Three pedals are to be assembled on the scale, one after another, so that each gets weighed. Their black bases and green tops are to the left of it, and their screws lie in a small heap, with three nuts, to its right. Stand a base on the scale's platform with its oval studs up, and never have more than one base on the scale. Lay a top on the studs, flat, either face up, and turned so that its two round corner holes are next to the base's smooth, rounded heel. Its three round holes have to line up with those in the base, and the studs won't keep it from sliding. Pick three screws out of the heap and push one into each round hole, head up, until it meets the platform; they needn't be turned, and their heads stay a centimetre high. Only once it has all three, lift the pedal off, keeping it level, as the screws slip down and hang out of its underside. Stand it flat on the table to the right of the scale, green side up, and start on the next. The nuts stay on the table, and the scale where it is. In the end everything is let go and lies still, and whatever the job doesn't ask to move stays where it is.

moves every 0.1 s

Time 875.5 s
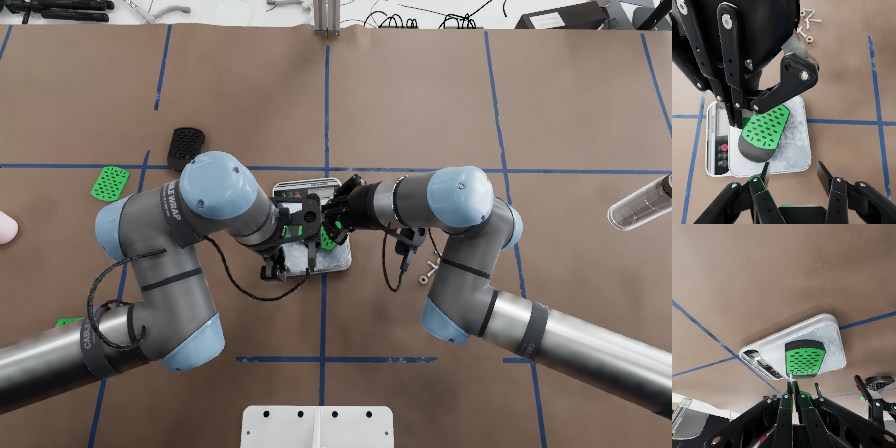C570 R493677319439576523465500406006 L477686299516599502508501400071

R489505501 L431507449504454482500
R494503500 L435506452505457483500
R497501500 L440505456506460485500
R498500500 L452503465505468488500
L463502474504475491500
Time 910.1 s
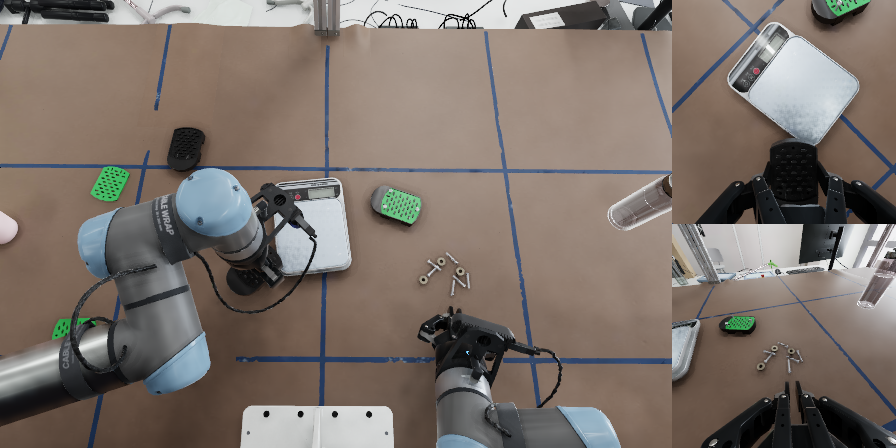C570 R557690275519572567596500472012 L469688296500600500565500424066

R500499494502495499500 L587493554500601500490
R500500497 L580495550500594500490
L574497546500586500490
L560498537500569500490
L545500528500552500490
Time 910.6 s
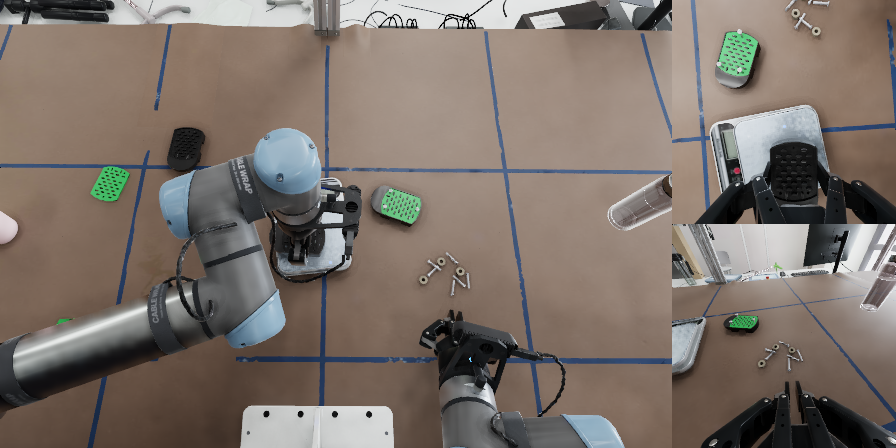C570 R557690274517571569597500476012 L489687309500600500486500401066

L529500518500532500490
L517500510500518500490
L509500506500509500490
L505500503500504500490
L503499502
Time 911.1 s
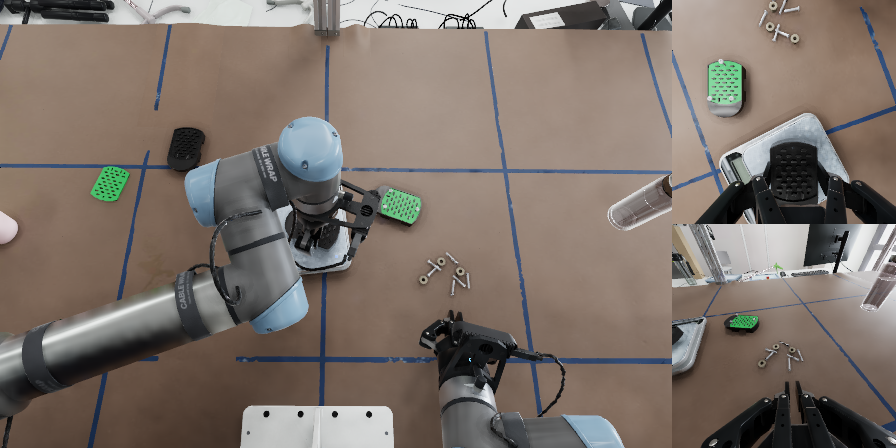C570 R557690274517571569597500476012 L495687312500600500466500406066

L502499501
L502499501
hold
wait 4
R500501504 L499501499
R501502509 L499503500
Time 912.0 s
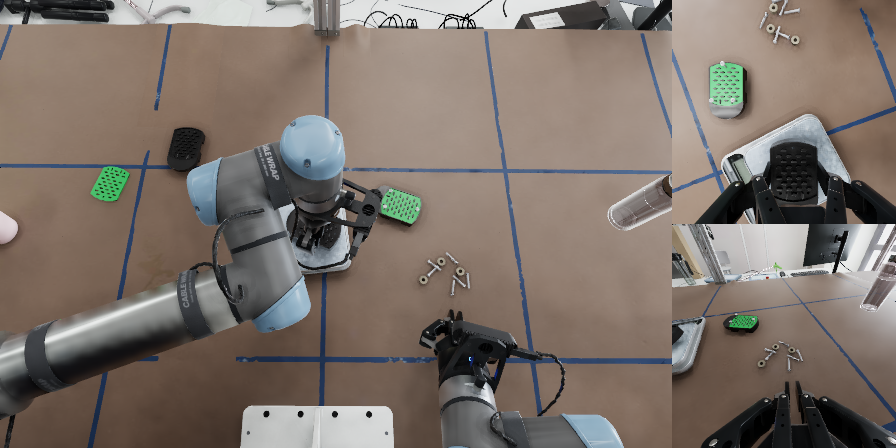C570 R557690274518571568597500476012 L495687313500600500465500406066

R504506520 L499506500
R506510530 L499509500
R508514535 L499511499
R508517536500501500500 L499511499
R507517528 L499509498500500500514
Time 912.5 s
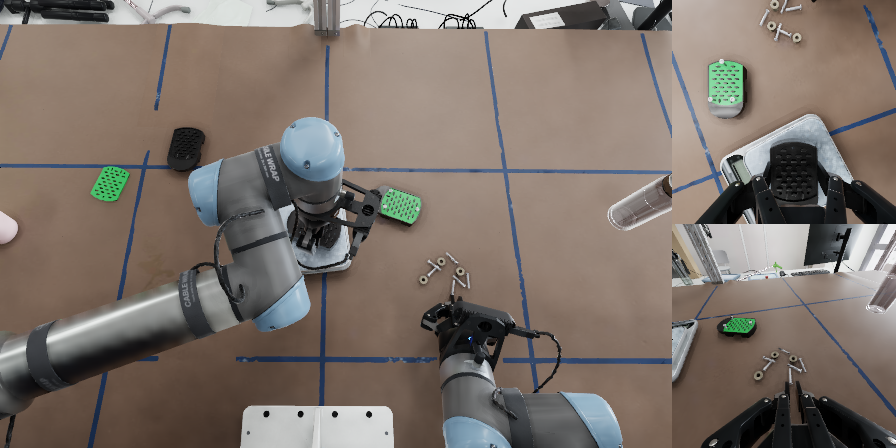C570 R559693282518571568597499475012 L495689313500600500465500406066

R504516520 L500507498500500500513
R502513512 L499504498500500500512
R501510506 L499502498500500500512
R500506503 L495495499500502500511
R500504501 L492488500500503501500
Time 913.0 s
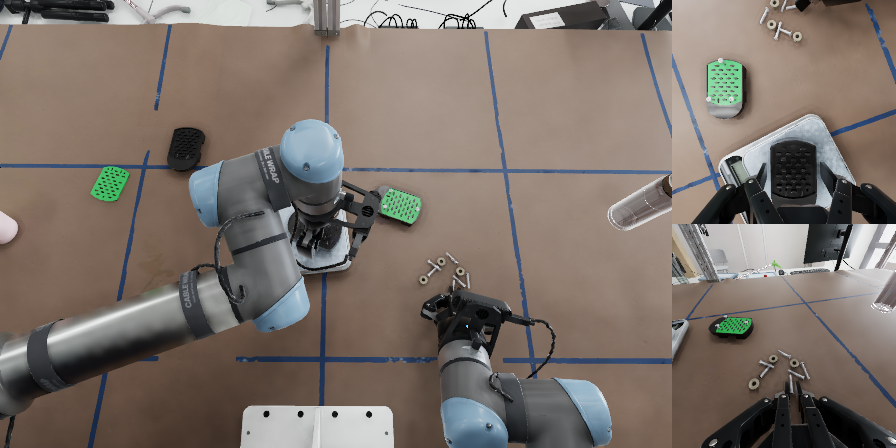C570 R560697286518571568597499475012 L495689313500600500466500406078

L477484504500509501500
L462482509500514501500
L439488516500522500500
L420495521500529500500
L406502524500534500500
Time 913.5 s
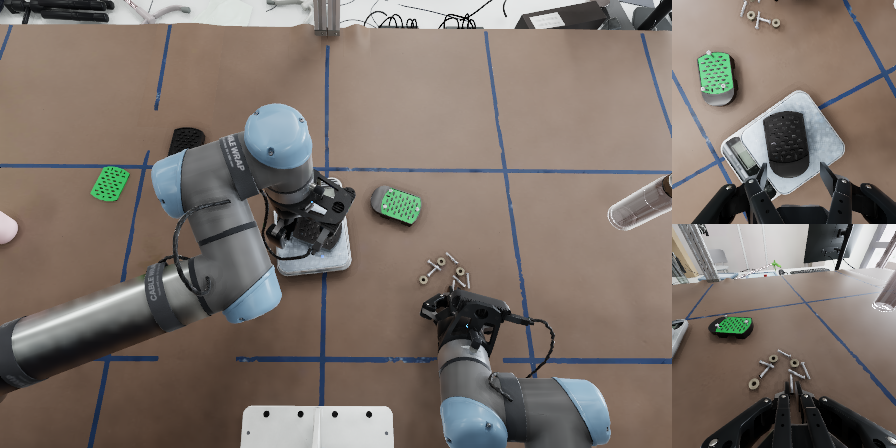C570 R560697286518571568597500475012 L485685316500600500453500412078

L398506526500538500500
L393508528500539500500
L391509528500540500500
L390509529500540500500
L390509528500541500500
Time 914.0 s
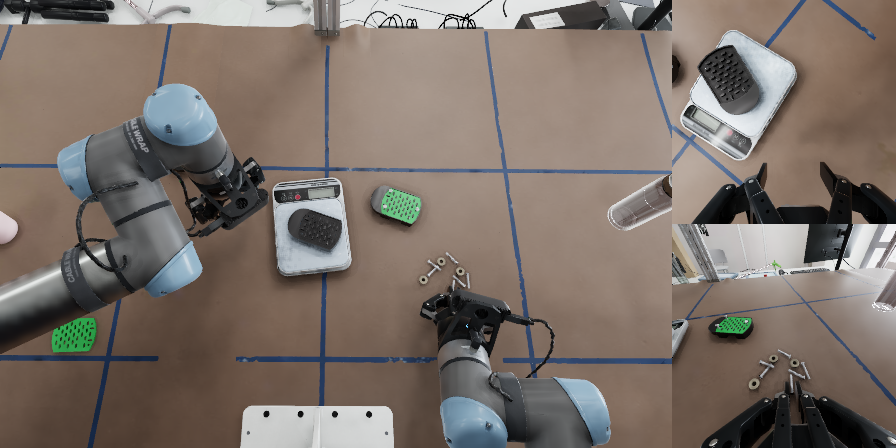C570 R560697286518571568597500475012 L451687325500600500420500440078

L389509528500541500500
L389509528500541500500
L389510528500541500500
L389510529500541500500
L389511529500540500500
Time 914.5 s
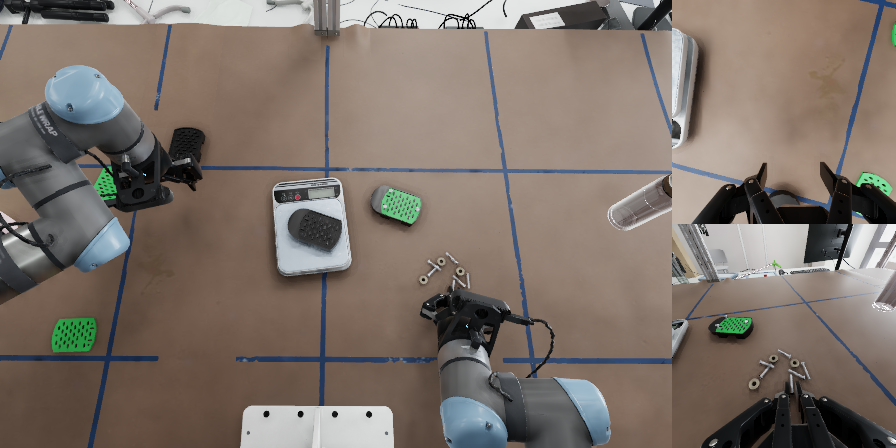C570 R560697286518571568597500475012 L418690334500600500402500479078

L389510529500540500500
L395510526500538500500
L402509524500535500500
L422507519500528500500
L439506514500522500500
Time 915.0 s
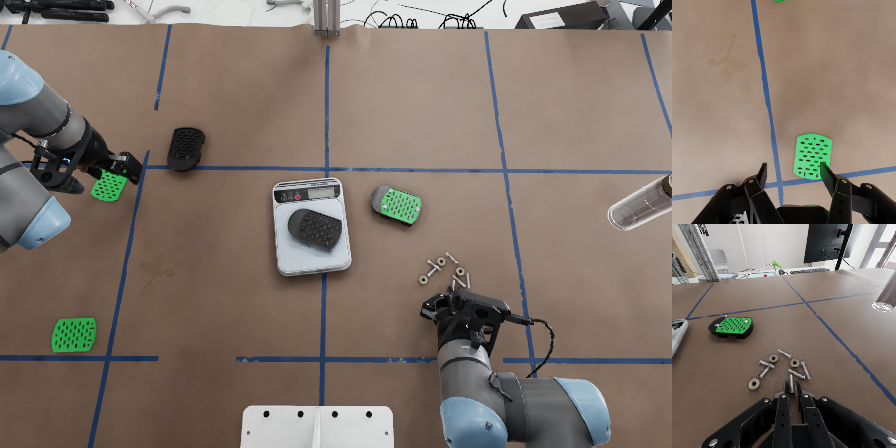C570 R560697286518571568597500475012 L388693343500600500401500517078

L460504509500514500500
L475503505500509500500
L486502502500505501500
L493501500
L496501500
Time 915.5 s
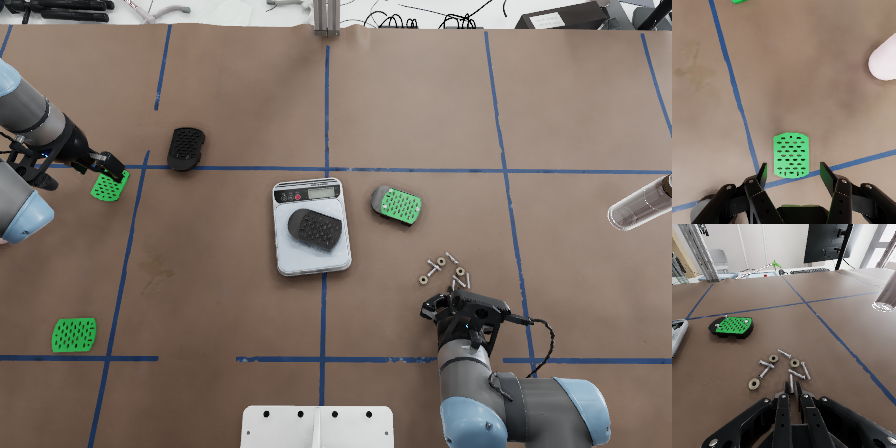C570 R560697286518571568597500475012 L381693344500600500404500526078

L497501500
L498501500
hold
hold
hold
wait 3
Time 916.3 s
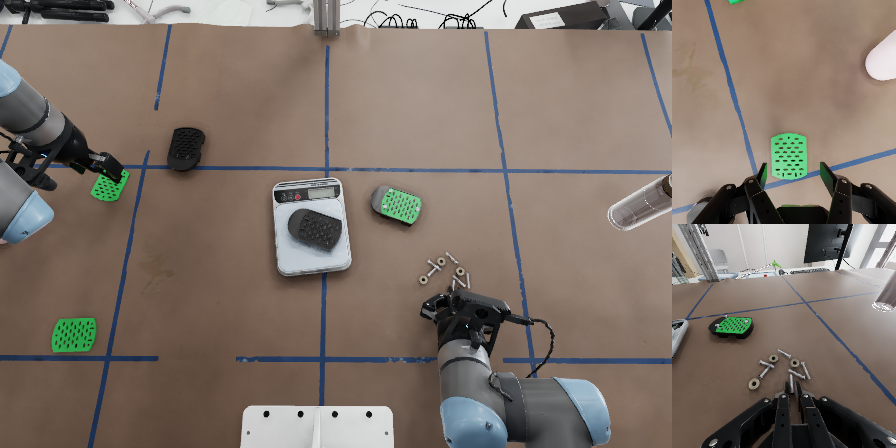C570 R560697286518571568597500475012 L380694344499600500404499527078

R500499499 L501503498500500499489
L502507497500500499489
L503514496500500499489
R500498499 L504520494
R500498499500500500487 L504520495
